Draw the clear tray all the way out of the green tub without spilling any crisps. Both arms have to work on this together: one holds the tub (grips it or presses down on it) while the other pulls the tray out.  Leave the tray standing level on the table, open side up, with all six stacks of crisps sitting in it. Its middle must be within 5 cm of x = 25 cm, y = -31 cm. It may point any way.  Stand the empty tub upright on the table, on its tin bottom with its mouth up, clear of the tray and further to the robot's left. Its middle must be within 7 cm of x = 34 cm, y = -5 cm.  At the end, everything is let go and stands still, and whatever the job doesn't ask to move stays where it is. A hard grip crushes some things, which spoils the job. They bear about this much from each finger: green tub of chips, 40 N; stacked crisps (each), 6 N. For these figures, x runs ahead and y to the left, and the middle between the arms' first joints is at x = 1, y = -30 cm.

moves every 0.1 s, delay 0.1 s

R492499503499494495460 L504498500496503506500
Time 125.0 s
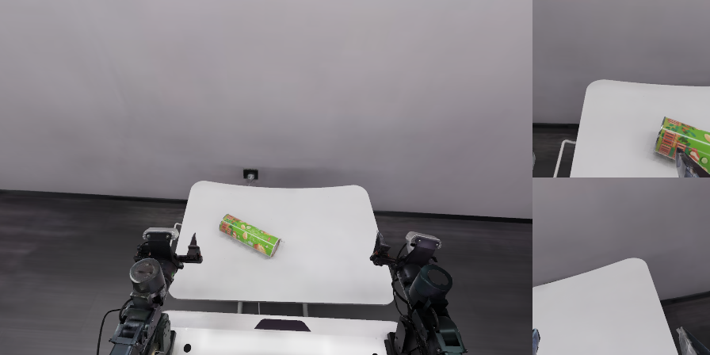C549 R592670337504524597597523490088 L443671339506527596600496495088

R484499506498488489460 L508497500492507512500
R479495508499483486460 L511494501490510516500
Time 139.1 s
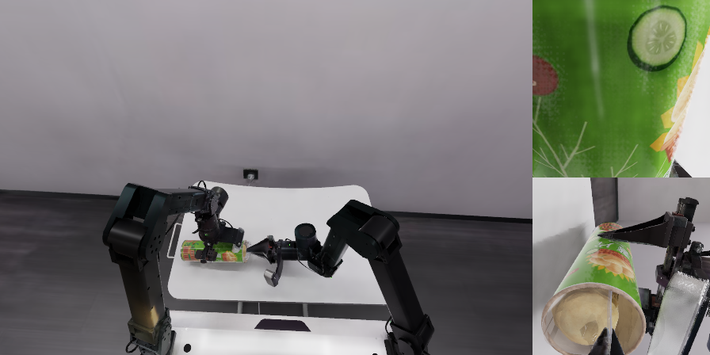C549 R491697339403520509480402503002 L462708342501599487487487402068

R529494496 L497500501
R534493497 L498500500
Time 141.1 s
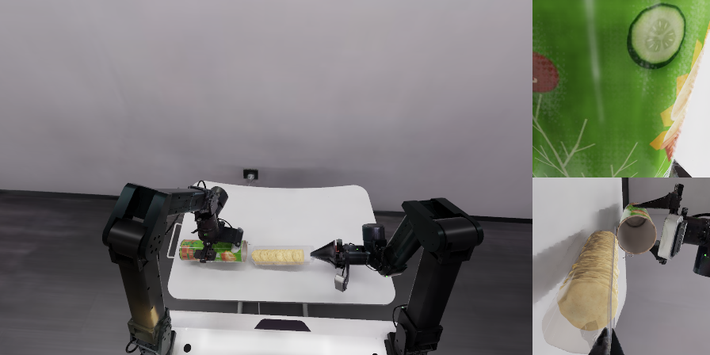C549 R538697335404525511475403505002 L461708342499599487488487402068

R499502498502497502499
R499501498503497502499
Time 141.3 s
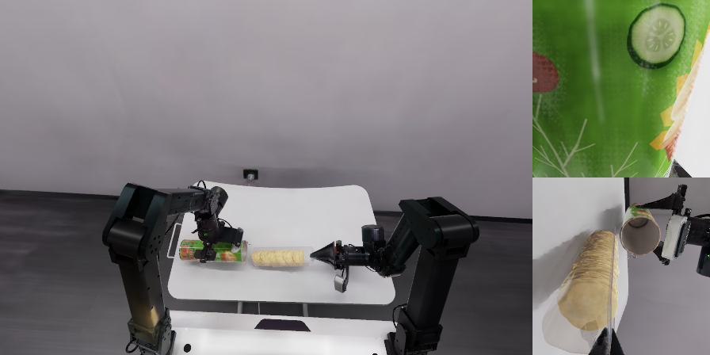C549 R538699335404525511475403505002 L461708342499599487488487402068

R500503498502497502499
R500505498
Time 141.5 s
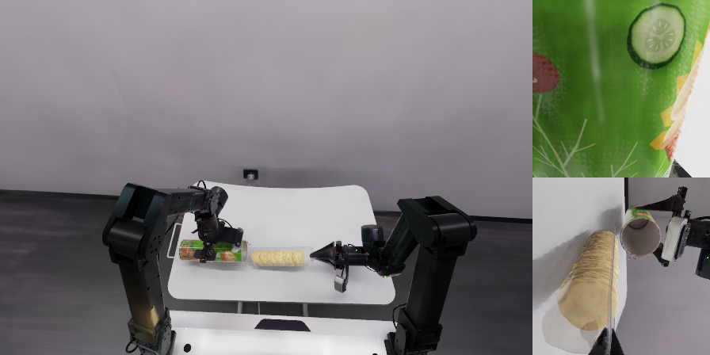C549 R538699335404524510476403504002 L461708342499599487488487402068

R500505497
R500503498
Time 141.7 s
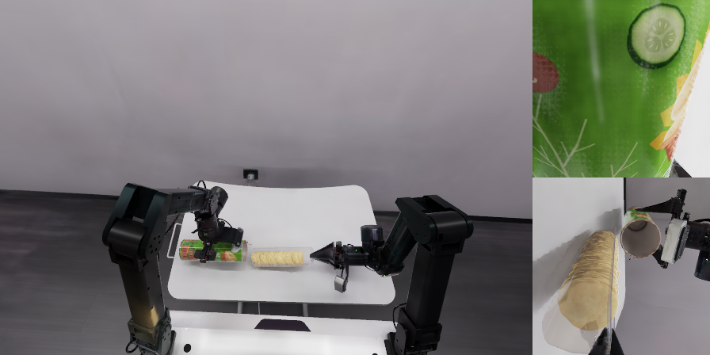C549 R538700335403523509477403503002 L461708342499599487488487402068

R500502498
R501502498
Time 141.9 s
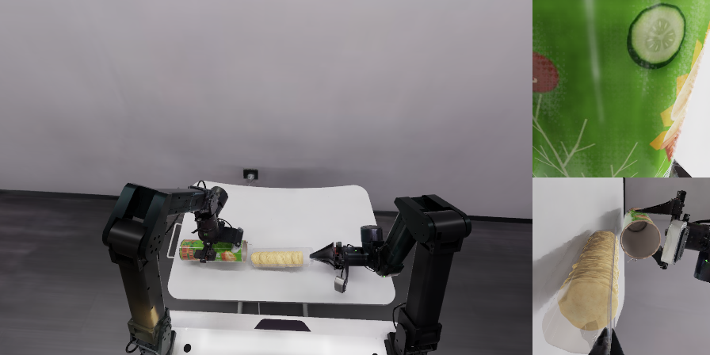C549 R538700335403523509477403502002 L461708342499599487488487402068

R501502499
R500502499
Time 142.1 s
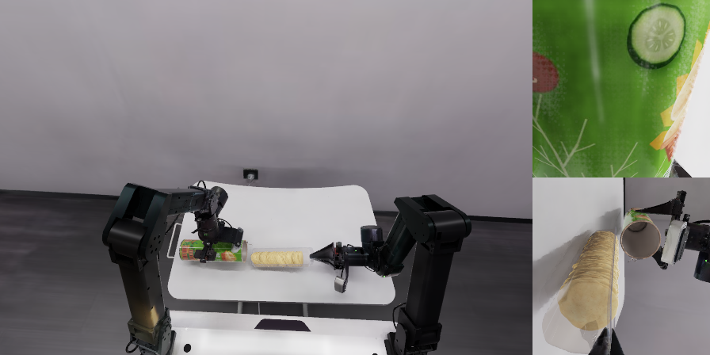C549 R538700335403523509477403502002 L461708342499599487488487402068

R500501499
hold
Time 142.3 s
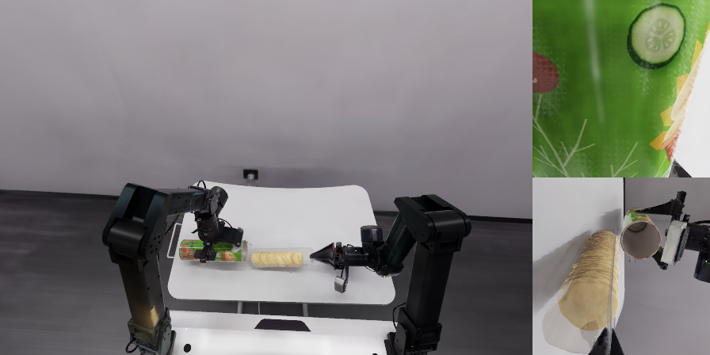C549 R538700335403523509477403502002 L461708342500599487488487402068

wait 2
R500502499500500498540 L498493505501497493490
R500503499500500496540 L496486510503495485490
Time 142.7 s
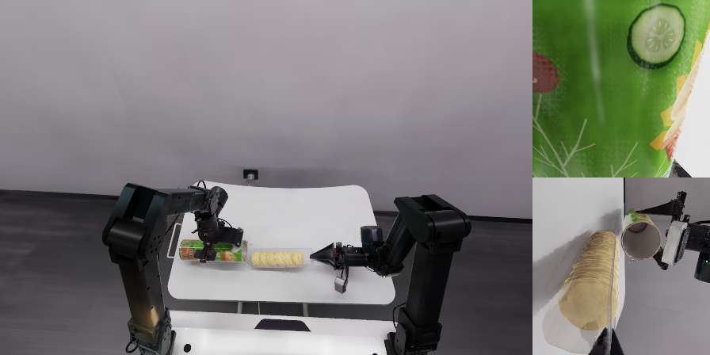C549 R538701335403524509476403503007 L461708342501599487488487402068

R499501500501500497540 L496482513504494481490
R499499501502499497540 L497482512504495481490
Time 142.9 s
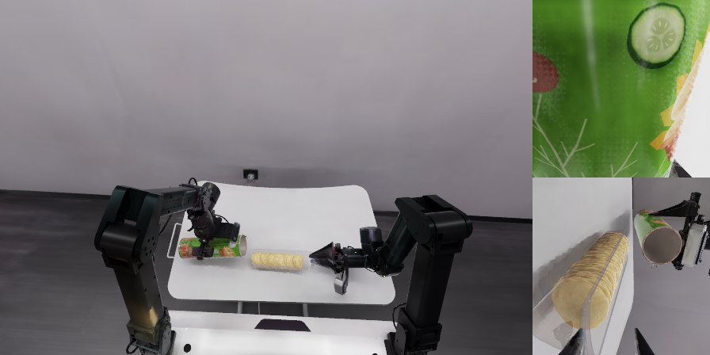C549 R538702334404527509473404505038 L460705345511599490491491401068

R499498502502499497540 L499483511503495480490
R499498501502499498528 L498483511503495480490
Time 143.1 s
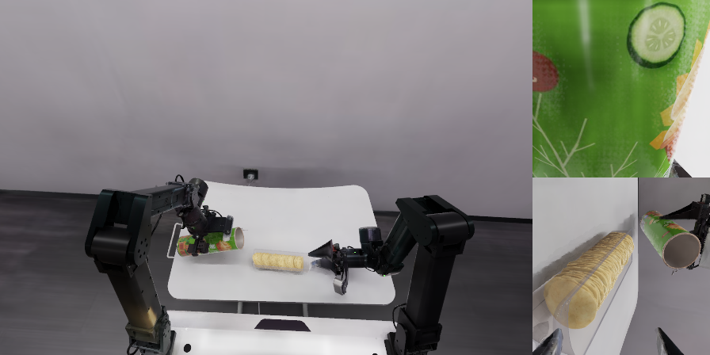C549 R538703334405530509470405505068 L459702347524597493494494400068

R498499501502499498512 L499485512503495480490
R498499502502499497500 L500487512504495479490
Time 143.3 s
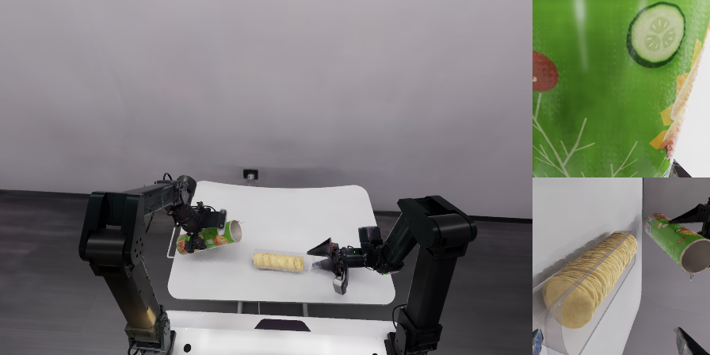C549 R538703334406533509468405506085 L458699349535593496498496400068

R499499502502499497500 L500489511504494479490
R499499501501499497500 L500490511503494479490
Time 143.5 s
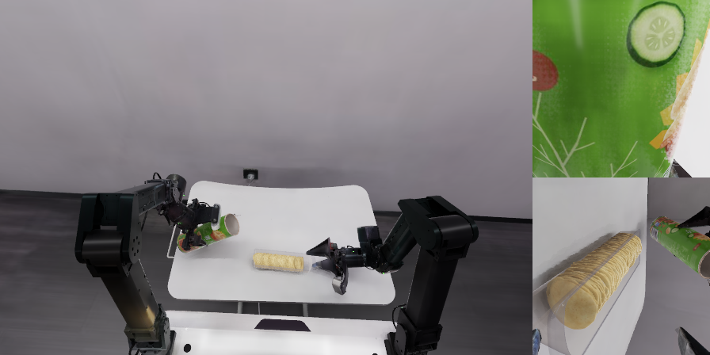C549 R538704334407535509465406505087 L457696352547588500502499400068

R499498501 L500492510503494479490
R499497502 L500491511504495479490
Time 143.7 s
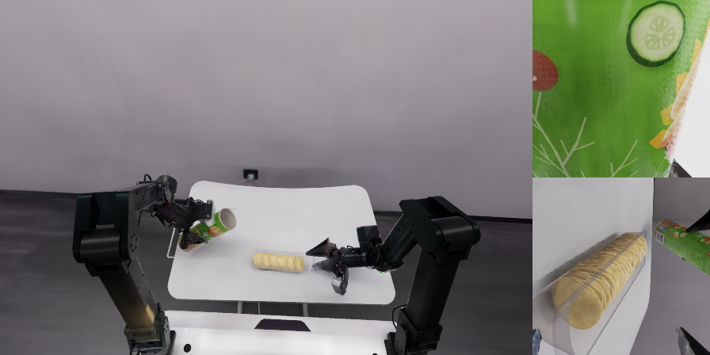C549 R538704334408538508463407506087 L457695353558582503506500400068

R499496502502499502500 L501492511504495479490
R498495503503499502500 L501493510504494479490
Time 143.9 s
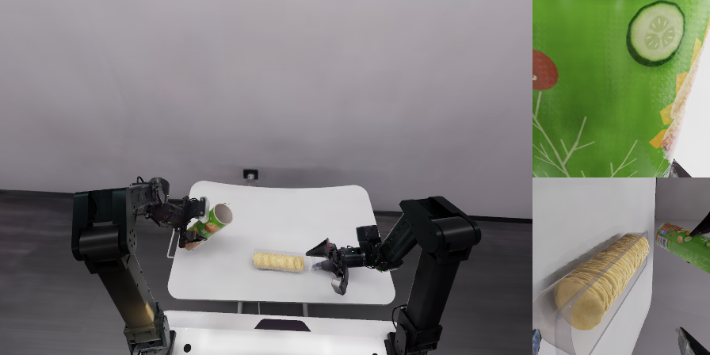C549 R538705334408538508462408506087 L456694355567574507510501400068

R498495502503499502500 L500493510505494479490
R499496502 L500494509505494478490
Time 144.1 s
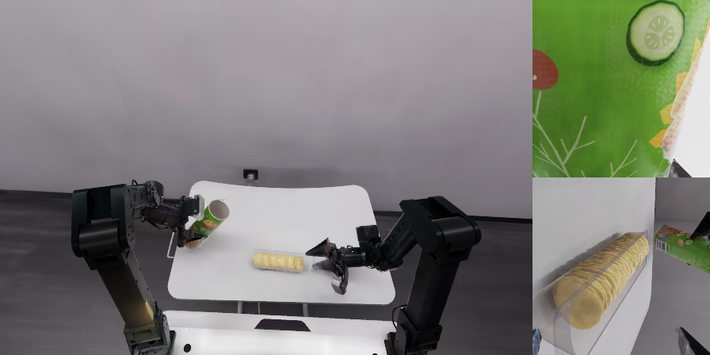C549 R538704334408538509462408505087 L456693357575565512514502401068

R499497501 L501496509504494478490
R499497500 L501497508504493478490
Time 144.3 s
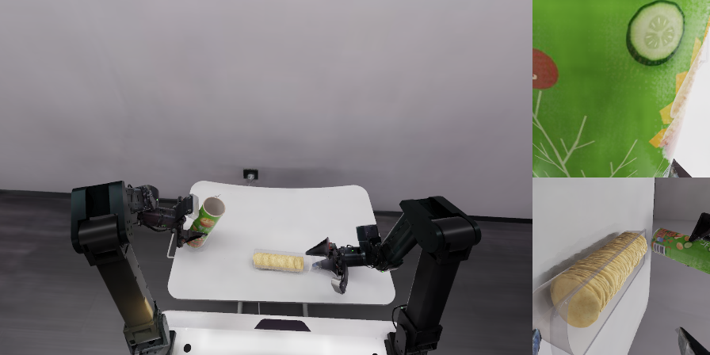C549 R538704335408538509463407504087 L456693359582555517518502402068

L500498508505493478490
L500499507505493478490
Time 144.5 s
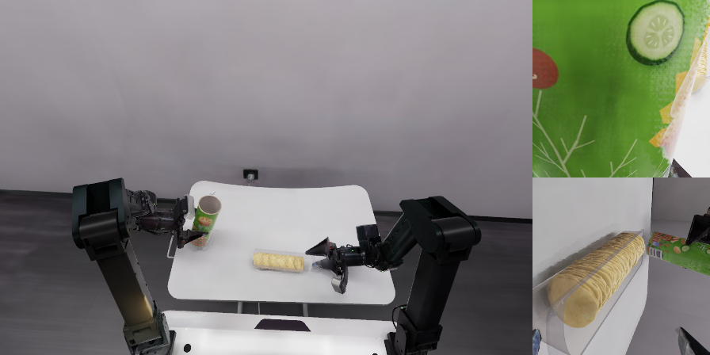C549 R538704335407537508463407504087 L456693360588543521523502403068

L500500506504494478490
L500500506504494478490
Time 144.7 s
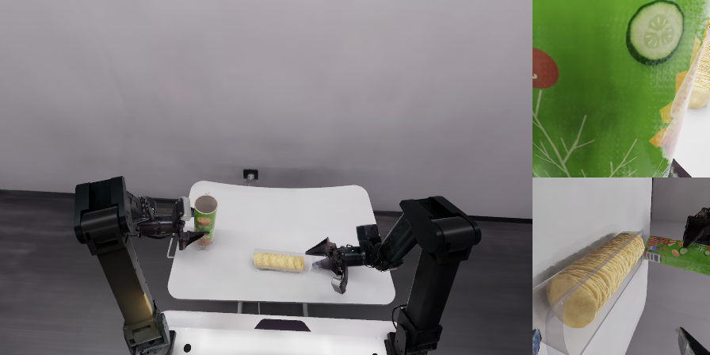C549 R538704335407537508463407504087 L456694361591532525526502404068

L500501504503495485490
L499502503502497493490
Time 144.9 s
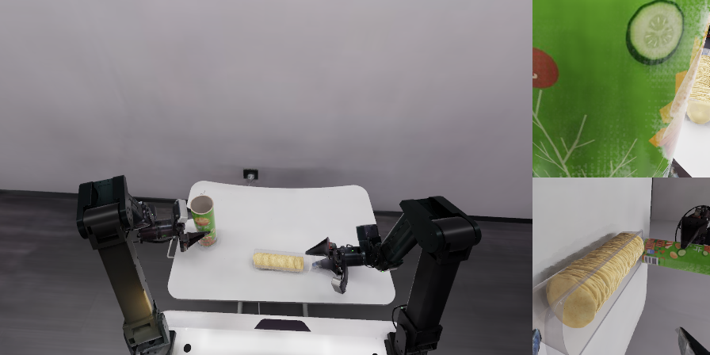C549 R538704335407537508464407504087 L456695361593521529530500405068

L499501502501499497490
L499503500499500497490
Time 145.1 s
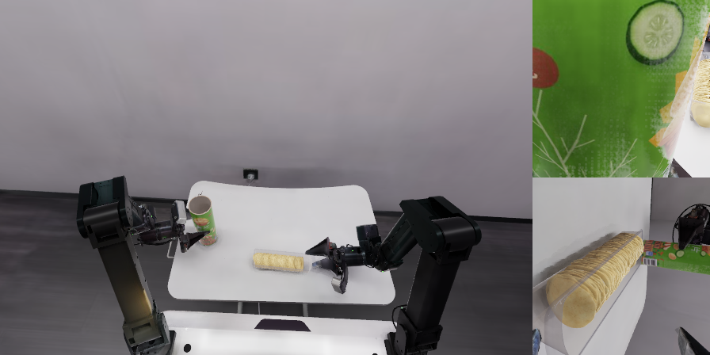C549 R538704335407537508464407504087 L456695362593518531532501405068

L500504500499500497490
L500502499500500497490
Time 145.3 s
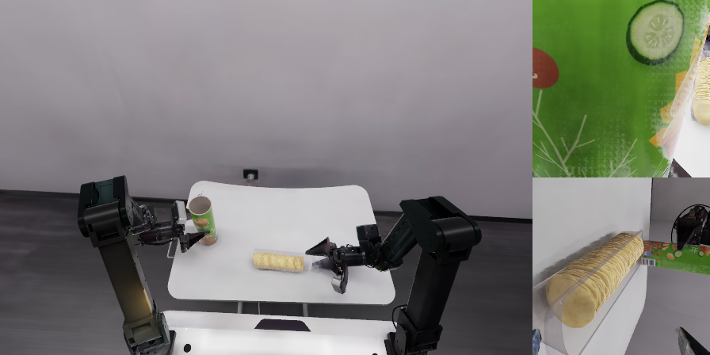C549 R538704335407537508464407504087 L455696362593518531532500405068

hold
hold
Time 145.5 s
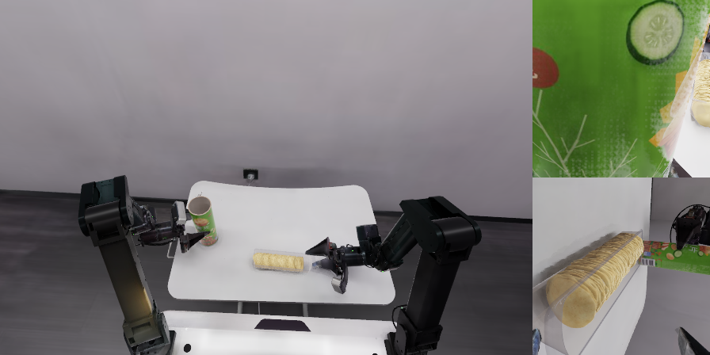C549 R538704335407537508464407504087 L455696362594517531531500405068

hold
hold
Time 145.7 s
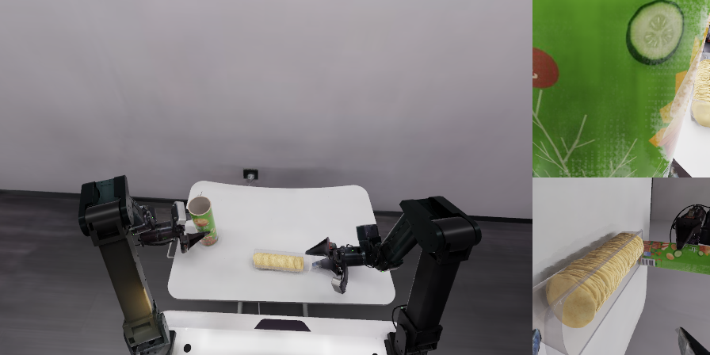C549 R538703335407537508464407503087 L455696362594517531531500405068

hold
hold
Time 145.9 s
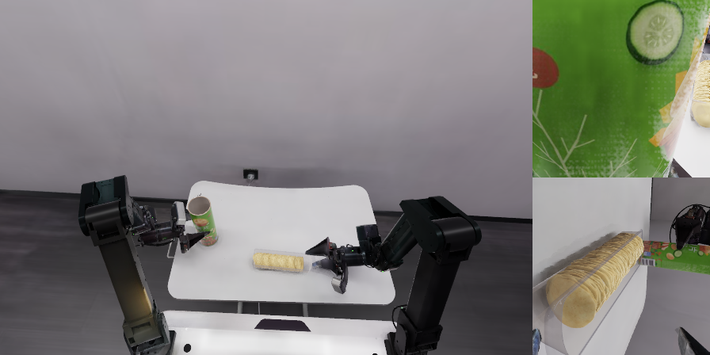C549 R538703335407537508464407503087 L455696362594516531532500405068

hold
hold
L500501500500500500521
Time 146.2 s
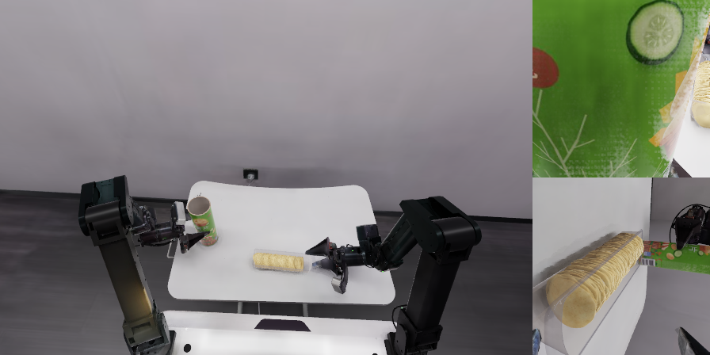C549 R538703335407537508464407503087 L455696362594516531532500405068

L500501500500500500521
L500500500499500500517
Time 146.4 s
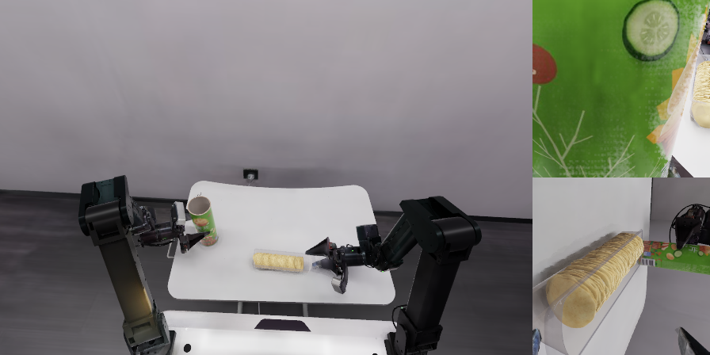C549 R538703335407537508464407504087 L455697362594516531532500405078

hold
hold
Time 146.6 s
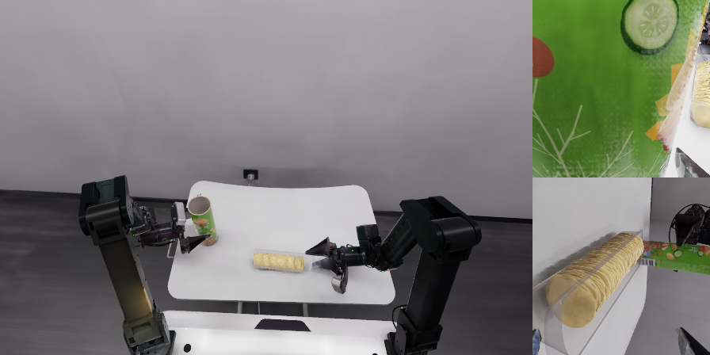C549 R538703335407537508464407504087 L455697362594516531532499405087

hold
hold
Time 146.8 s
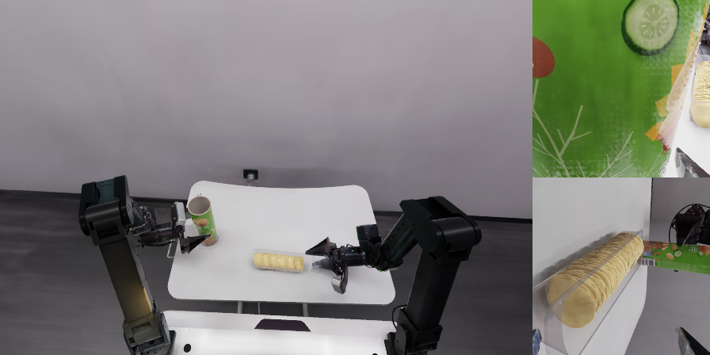C549 R538703335407537508464407504087 L455697362594516531532499405087

R507500499 L492498498500498501500
R513500499 L483497494500497500500
R516500498 L478496492500496500500
